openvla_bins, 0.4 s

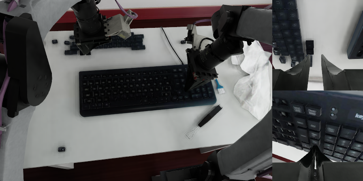R 159 -12 600, -42 40 81, 90 6 43, 0. L -158 -135 614, 2 41 91, 15 90 -41, 20. Camera 558, 8 -41 -91

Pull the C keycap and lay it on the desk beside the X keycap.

128 128 128 128 128 128 0 169 192 100 116 124 133 77
